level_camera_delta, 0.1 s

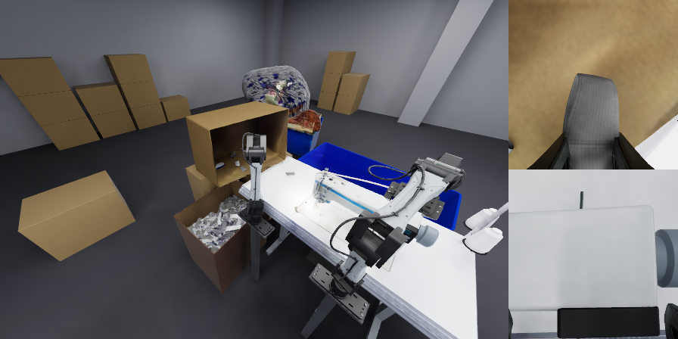R 556 479 426, 35 87 35, 71 0 -71, 98. L 13 706 1050, -2 87 50, 100 1 3, 29. Camera 792, 0 60 80, 100 0 0

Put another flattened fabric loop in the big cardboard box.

R500500500 L494512556510502500471
